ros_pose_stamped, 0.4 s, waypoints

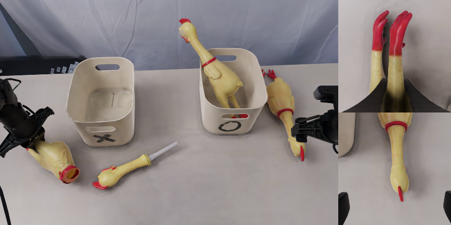R 347 -352 158, 49 -3 -87, -5 -100 0, 99. L 411 370 58, 3 -6 -100, 77 -63 6, 16. Camera -14 28 727, 61 -3 -79, -5 -100 0
right_pose: {position: {x: 0.3473, y: -0.3524, z: 0.1584}, orientation: {x: 0.968, y: -0.025, z: 0.252, w: 0.007}}
right_gripper: {position: 0.0991}
left_pose: {position: {x: 0.4112, y: 0.3705, z: 0.0579}, orientation: {x: 0.903, y: 0.427, z: 0.002, w: 0.033}}
left_gripper: {position: 0.0164}

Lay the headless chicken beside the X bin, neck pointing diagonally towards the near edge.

right_pose: {position: {x: 0.3473, y: -0.3524, z: 0.1584}, orientation: {x: 0.967, y: -0.025, z: 0.252, w: 0.007}}
right_gripper: {position: 0.0996}
left_pose: {position: {x: 0.4140, y: 0.3700, z: 0.0457}, orientation: {x: 0.903, y: 0.428, z: 0.001, w: 0.037}}
left_gripper: {position: 0.0000}
